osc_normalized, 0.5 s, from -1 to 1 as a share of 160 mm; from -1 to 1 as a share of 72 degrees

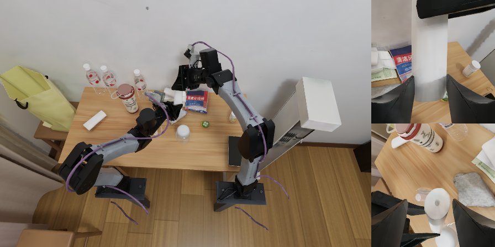R 389 34 279, 34 81 -48, 62 -58 -53, 59. L 336 37 214, 86 -51 -1, -48 -81 34, 40. Camera -171 -13 977, 47 1 -88, 4 -100 1

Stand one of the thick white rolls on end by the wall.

[0.001, 0.000, 0.001, -0.001, 0.000, 0.000, -0.33, 0.000, 0.000, 0.000, 0.000, 0.000, 0.000, 1.00]
